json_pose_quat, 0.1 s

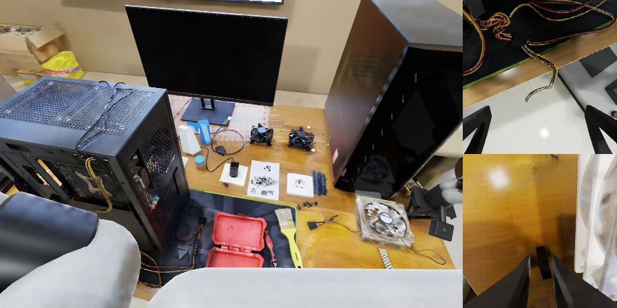R 422 -488 18, 10 10 -99, 32 94 13, 21. L 182 400 90, 41 -28 -87, -57 -82 -1, 88. Base. Camera 64 57 645, 70 0 -72, 1 -100 0
{"right": {"position": [0.422, -0.488, 0.018], "rotation": [0.043, 0.167, 0.983, 0.057], "gripper": 0.021}, "left": {"position": [0.182, 0.400, 0.090], "rotation": [0.075, 0.921, -0.290, 0.248], "gripper": 0.088}, "base": [0.000, 0.000, 0.000]}

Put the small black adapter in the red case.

{"right": {"position": [0.429, -0.483, 0.019], "rotation": [0.050, 0.164, 0.983, 0.069], "gripper": 0.014}, "left": {"position": [0.182, 0.400, 0.092], "rotation": [0.076, 0.921, -0.289, 0.248], "gripper": 0.090}}
